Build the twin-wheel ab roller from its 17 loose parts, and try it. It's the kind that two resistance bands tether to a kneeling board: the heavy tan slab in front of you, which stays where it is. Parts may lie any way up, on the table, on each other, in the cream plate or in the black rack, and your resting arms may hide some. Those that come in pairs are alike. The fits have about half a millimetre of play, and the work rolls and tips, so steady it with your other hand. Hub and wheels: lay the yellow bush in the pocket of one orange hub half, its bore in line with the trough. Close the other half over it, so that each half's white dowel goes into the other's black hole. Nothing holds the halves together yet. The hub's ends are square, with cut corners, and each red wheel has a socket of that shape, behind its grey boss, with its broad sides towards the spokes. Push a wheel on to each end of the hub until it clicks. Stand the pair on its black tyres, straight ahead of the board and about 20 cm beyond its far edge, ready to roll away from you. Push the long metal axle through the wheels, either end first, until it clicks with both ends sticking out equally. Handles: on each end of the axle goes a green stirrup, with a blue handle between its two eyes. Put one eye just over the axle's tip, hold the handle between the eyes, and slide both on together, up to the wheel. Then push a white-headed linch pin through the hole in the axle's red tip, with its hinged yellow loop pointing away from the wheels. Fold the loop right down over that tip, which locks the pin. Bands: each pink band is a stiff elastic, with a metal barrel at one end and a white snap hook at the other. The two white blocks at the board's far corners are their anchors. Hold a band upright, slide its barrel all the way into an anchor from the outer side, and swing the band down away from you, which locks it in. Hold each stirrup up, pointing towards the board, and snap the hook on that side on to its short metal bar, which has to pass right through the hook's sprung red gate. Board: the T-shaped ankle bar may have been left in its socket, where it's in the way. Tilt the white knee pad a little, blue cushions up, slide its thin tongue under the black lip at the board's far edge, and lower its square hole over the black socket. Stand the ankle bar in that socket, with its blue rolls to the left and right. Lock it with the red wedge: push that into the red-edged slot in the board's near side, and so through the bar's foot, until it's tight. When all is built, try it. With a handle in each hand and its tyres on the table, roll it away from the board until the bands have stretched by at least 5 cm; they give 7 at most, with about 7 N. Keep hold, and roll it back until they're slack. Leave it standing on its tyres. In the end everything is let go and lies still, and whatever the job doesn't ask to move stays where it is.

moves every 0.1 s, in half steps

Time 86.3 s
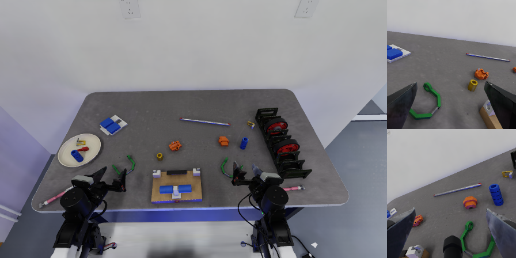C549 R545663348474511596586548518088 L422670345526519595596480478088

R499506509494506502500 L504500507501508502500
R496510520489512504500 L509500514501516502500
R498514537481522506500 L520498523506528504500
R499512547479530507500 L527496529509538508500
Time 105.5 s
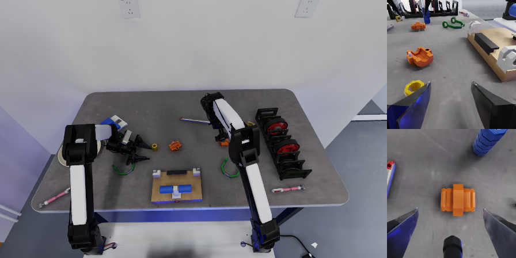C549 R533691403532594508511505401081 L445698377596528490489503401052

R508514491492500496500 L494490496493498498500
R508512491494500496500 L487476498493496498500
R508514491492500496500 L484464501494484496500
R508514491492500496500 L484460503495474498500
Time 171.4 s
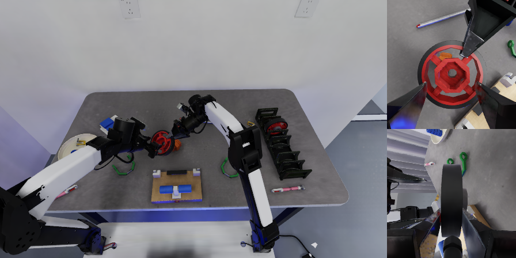C549 R469665379418550471539585536024 L458663369547568556579495439063

R497490497 L511518509
R496488499 L517526511498498494500
R496486499 L517524513498498494500
R496486499 L515520512498498494500
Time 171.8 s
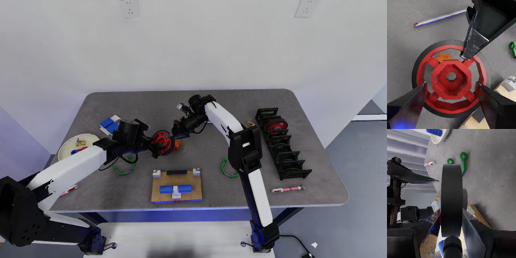C549 R469665379418550471539585536024 L461667371548568555579493439063

R496488499 L509512508
R497488497 L508510506
R497490497 L508510506
R497490497 L509512508
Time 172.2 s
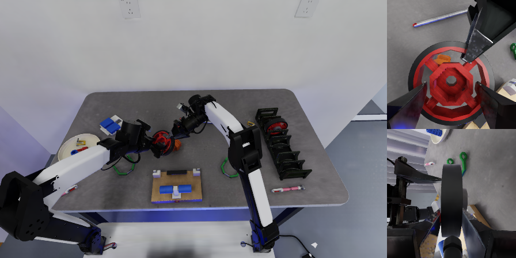C549 R469665379418550471539585536024 L462669373549567555579492439063

R496488499 L509512508
R496488499 L508510506
R497488497 L506506506
R497490497 L504504505
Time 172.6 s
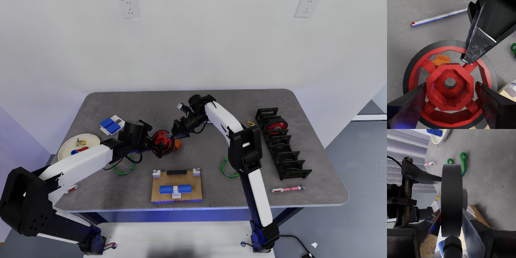C549 R469665379418550471539585536024 L463671374549567555579492439063

R497490497
R496488499 L501498502499498498460
R496488499 L501498502499498498460
R496488499 L500500500499500498460
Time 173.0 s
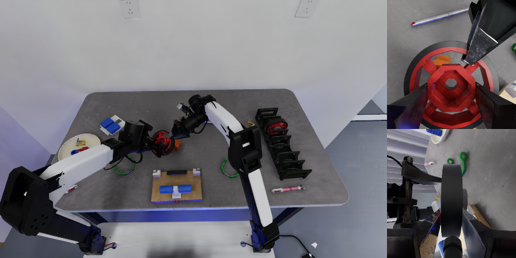C549 R469665379418550470539585536024 L463671374549567555579492439056

R496488499 L500500500499500498460
R495488498 L502498499499500498460
R497490497
R495490498
R496490499
R496488499
R497488499
R497490497
R495490498
R496490499
R497488499
R497488499
R497490499
R496488499
R496488499
R496488499502500506529
R496490499500500506529
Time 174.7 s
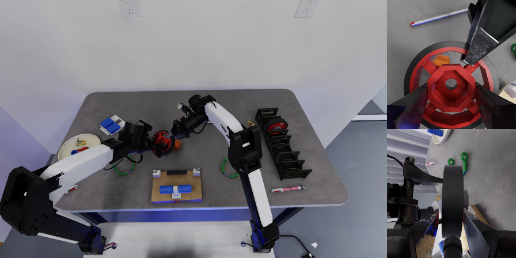C549 R469664378418549470538585536028 L464671374549567555579491439056

R497492499501500504523
R502498499502500499505 L495500504
L495502504
L495502504
L495500504
L495500504
L495500504
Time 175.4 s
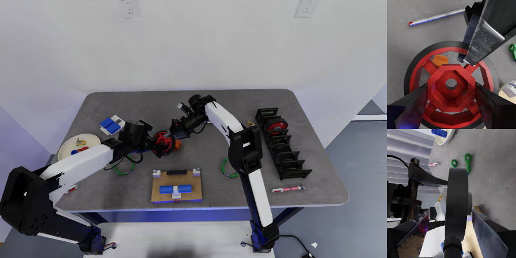C549 R469663378417547470536586536051 L464671373551567554579490439056

L495500504
L495500504
L497500503
hold
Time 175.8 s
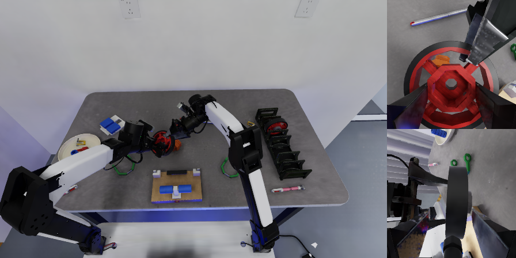C549 R469663378417547470536586536051 L464671374550567555579491440056

hold
hold
R512492504 L492500501499500503490
R524486509 L485500501496502506490
R541482515501506496500 L472518516490504514490
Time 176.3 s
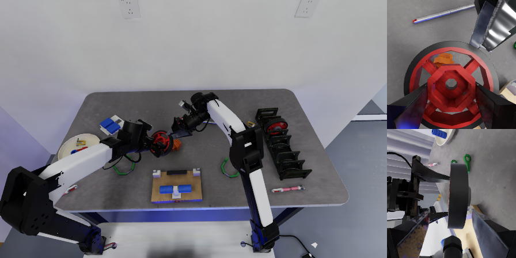C549 R472661380417548471537585537051 L461672375547570554579492440056

R553486518500510494500 L462534532483506518490
R555494519502518487500 L457548536479508524490
R553500518505524484500 L459550535479510524490
R535504515504520488500 L474536522484510516490
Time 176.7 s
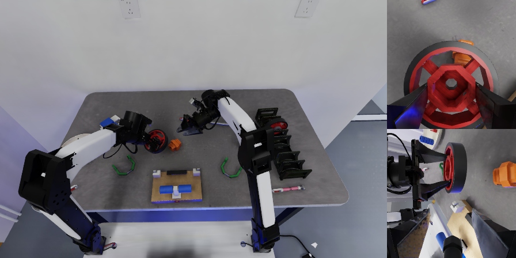C549 R482660382419555481547581534051 L453680382538582543578497438056

R534506520506522487500 L472538522482508517490
R543510521505528484500 L468542530479510520490
R537506521506524485500 L470538525482508517490
R538506523506526485500 L465542522481506519490
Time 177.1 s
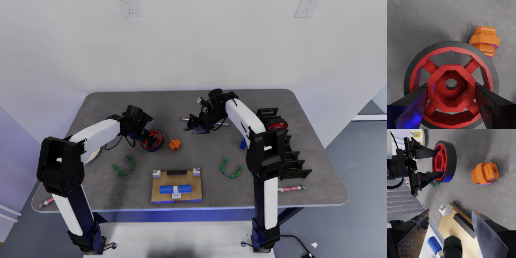C549 R489661385422562494558576530051 L447686388531589534576498435056

R543510521507528483500 L465544529480508522490
R536506519506524485500 L470538523483506518490
R542504524507528485500 L470542512484504516490
R550510523506532481500 L475544515484506514490
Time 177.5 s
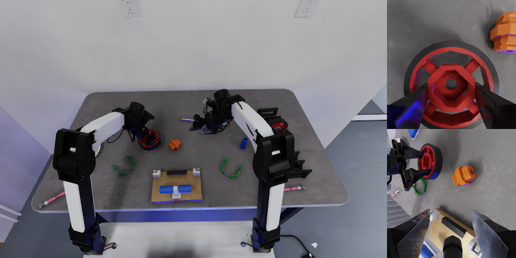C549 R497662387429570507570568522051 L442692393522594525574501432056

R561510530509538478500 L480542511489504510490
R562508532509540478500 L489536498491502505490
R561508530509540478500 L498518494
R563508529509538478500 L502510493
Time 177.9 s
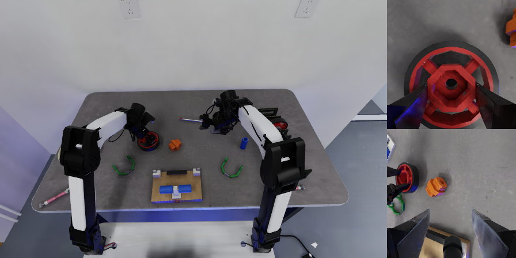C549 R509664390444579525583556508051 L439698395518596521573502431056

R563508529509538478500 L502508493
R564506531511540477500 L502506493
R565506529511540477500 L502506493
R565504529511540477500 L502506493
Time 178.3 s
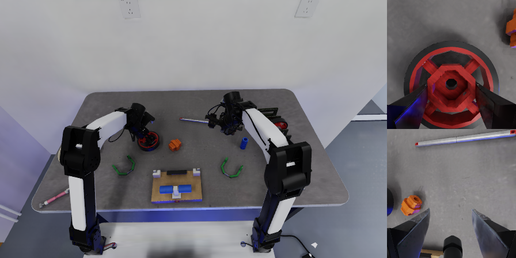C549 R522666394468585542591540489051 L439698395518596521573502431056

R565506530511540477500 L502506493
R567506530511540477500 L502506493
R567504528511540477500 L502506493
R567502528512540479500 L502506493
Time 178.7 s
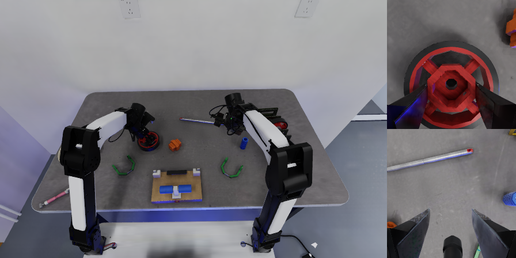C549 R534668398492586551592527470051 L439698395518596521573502431056

R567502528512540479500 L502506493
R569504527513542476500 L502506493
R568506525511542477500 L501504496
R569508523511540477500 L501502497
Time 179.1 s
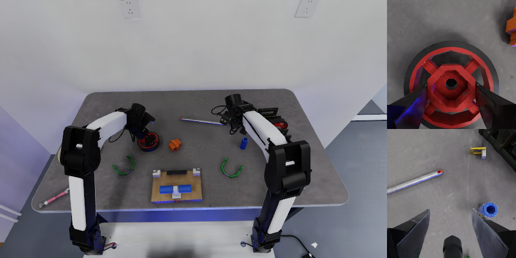C549 R546669401517582555586515451051 L439698395518596520573501431056

R570506525511540477500 L501502497
R570504525513542476500 L501502497
R568504525513542476500
R567502523513540476500
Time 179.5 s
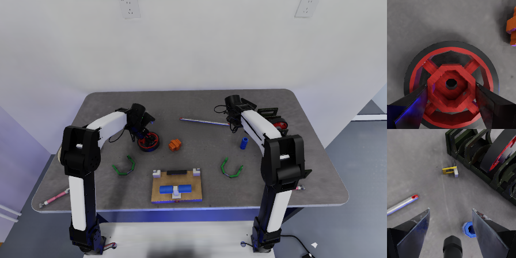C549 R558671405541575552574506433051 L439698395518596520573501431056

R569502523512540475500
R570502520512542475500
R570504518512542475500
R569504516512540475500
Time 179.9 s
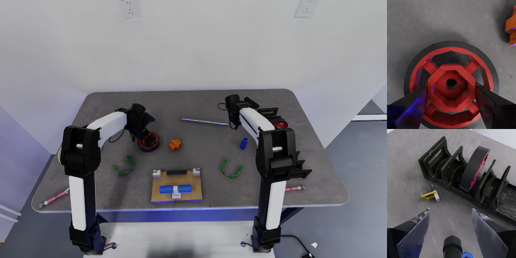C549 R568671408561565546559501419051 L439699395518596519572500431056

R568504515512540475500
R568504515512540475500
R568504513511540475500
R562504508509538476500
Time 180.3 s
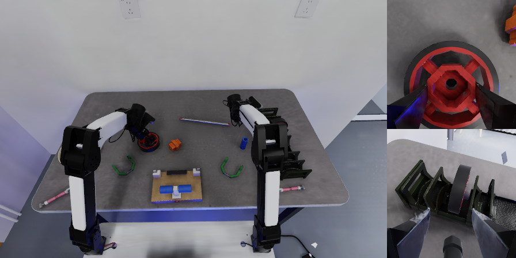C549 R582673413581550531536499407051 L439699395518596519572500431056

R543504502507526483500
R534504501506522485500
R531500504506520485500
R532502502506520485500
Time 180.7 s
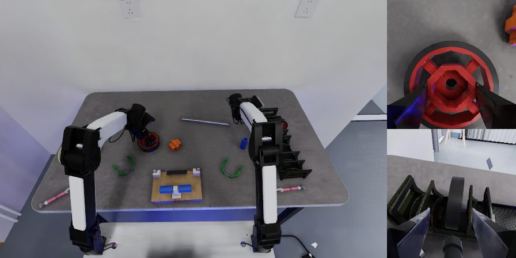C549 R588673414588543522524500403051 L439699395518596519572500431056

R529504498504516486500
R521502499502514489500
R517502500503512490500
R518504498501512491500
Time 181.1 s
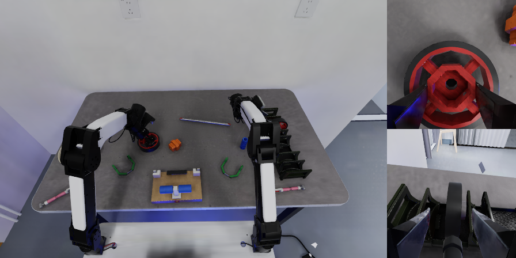C549 R591673415591538516517501401051 L439699395518596519572500431056

R521504499501512489500
R521504499501512489500
R514504497501508491500
R507502496500504494500
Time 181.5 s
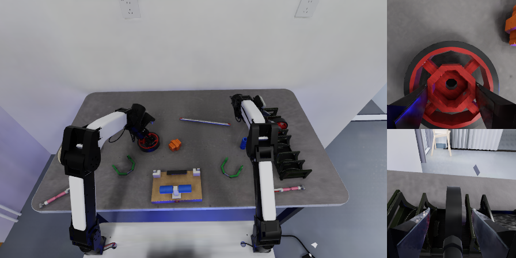C549 R593674415593535512512501401051 L439699395518596519572500431056

hold
hold
hold
hold
hold
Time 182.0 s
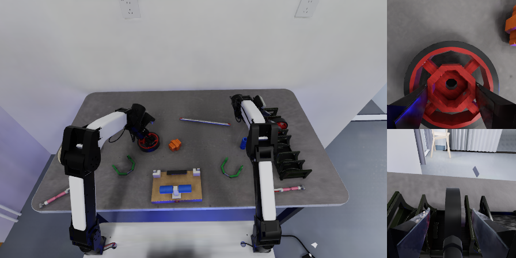C549 R594674415593534511511501401051 L439699395518596519572500431056

hold
hold
hold
hold
R508506499 L500506500
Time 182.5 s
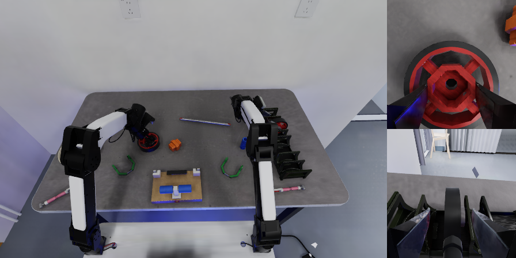C549 R594674415594533511511501401051 L439699395518596519572500431056

R517510500 L500510500499500503490
R526510502 L500514500
R527502504 L498514501
R521500506 L499510503
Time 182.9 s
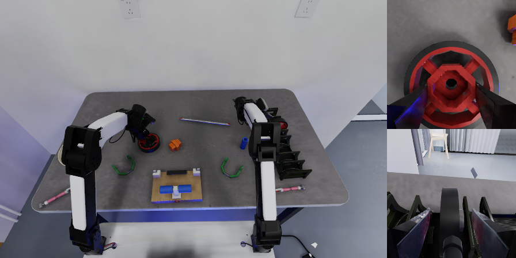C549 R599677414594533510510500401051 L439700395518597519572500431056

R513498506 L500510500
R510498505 L500508500
R510500505 L498508501
R514500504 L498508501
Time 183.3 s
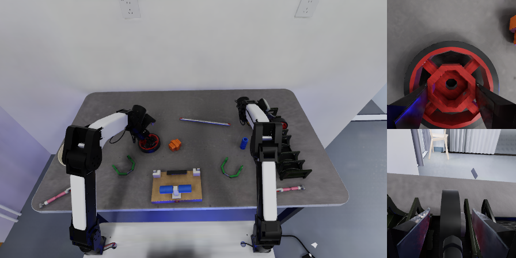C549 R601678415594532510510500401051 L439701395518597519572500431056

R510500505 L499508498
R508498506 L499506498
R506498504 L497504499
R503498503 L497504499501502504514
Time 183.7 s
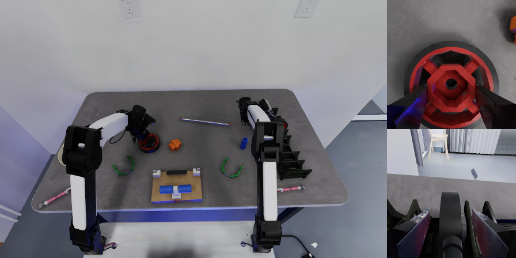C549 R603679415594532510510499401051 L439701395518597519572500431057

R501496504 L497506499499502504509
R499496504 L497506499499500503506
R499496504 L499504496
R499496504 L499506496
R499496503 L499506496
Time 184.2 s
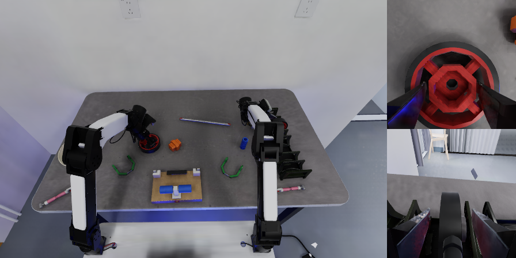C549 R603679415594532510510499401051 L439701395518597519572501431065

R499496503502498506460 L499504496
R499496504502498506460 L499506496
R499496503501498504463 L499506496
R499494503503498501477 L499506496
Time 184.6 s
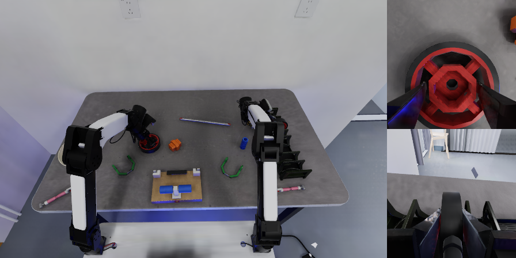C549 R603679415594533510511500401024 L439701395518597519572501431065

R499496503503498501477 L499506496
R499494503501498502477 L499506496
R499494503 L499504496
R499496503 L499504496
R499496503 L497502497
R499494503 L497502499
R499494503
R499496503
R499496503
R499494503
R499494503
R499496503
R499496503
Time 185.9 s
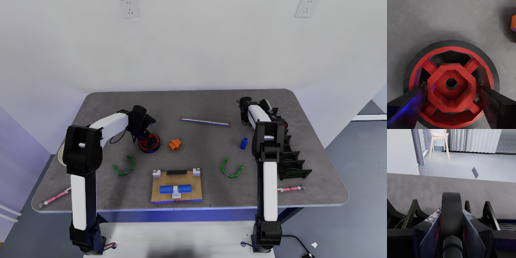C549 R603679415594533510511500401024 L439702395517597518572501431065

R499494503
R499494503
R500482506 L497488497
R499466509 L496474493
R499442509 L497460491499492498500
R500430506 L499448492499486496500
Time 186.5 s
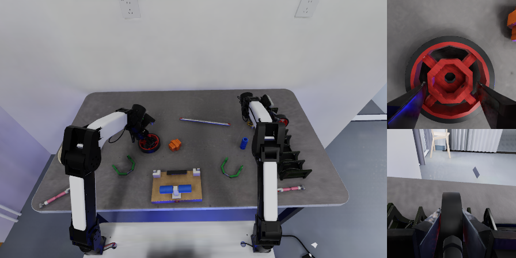C549 R603672417593534511511501401024 L438698393516597517574500433065

R499424503 L507456496497474492500
R498426501 L511470496495466491500
R487428492495494491490 L517478494494462489500
R476430485490488482490 L518480496494460489500
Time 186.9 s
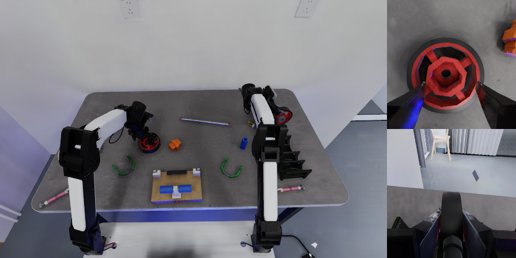C549 R602661416593534511512499401024 L440694393516597517585495447065

R464422481490482472490 L516480499494458489500
R459414478495478466490 L516480499494458489500
R473434488500486477490 L511484501497472492500
R475440489499486477490 L513484500497472492500
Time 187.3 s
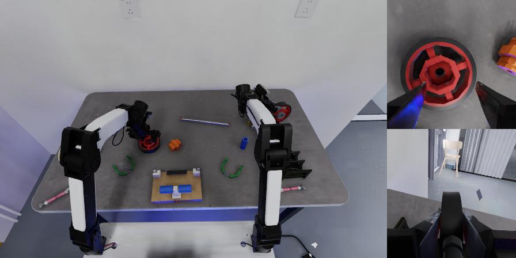C549 R595650413595521522525490404024 L443692392516597517595490469065

R467444478492482471490 L515480499495466491500
R456432475492478465490 L516480499494460489500
R450420479497478465490 L516482499494458489500
R452424476495478466490 L516484499494458489500
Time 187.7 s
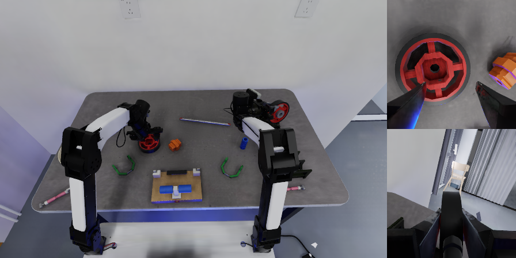C549 R586643408594503535535473410024 L446691392516597516599484496065

R454430471493476467490 L519482500494458489500
R452436472493474467490 L516482499494458489500
R449438475493470467490 L516484499494458489500
R447442476492470465490 L516486499492458490500
